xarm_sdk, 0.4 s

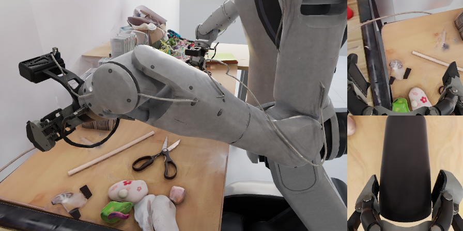R 287 -411 52, 20 58 -79, 95 -31 0, 88. L 458 342 213, 79 -22 -56, -25 -97 3, 121. Camera 132 714 484, 18 -85 -50, -98 -22 1
right.set_servo_cartesian([287.5, -411.1, 52.4, 179.7, -37.8, 71.8])
right.set_gripper_position(621)
left.set_servo_cartesian([458.4, 341.6, 212.5, 177.4, -55.6, -12.6])
left.set_gripper_position(850)

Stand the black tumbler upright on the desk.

right.set_servo_cartesian([287.3, -409.8, 56.9, 179.7, -37.7, 71.8])
right.set_gripper_position(329)
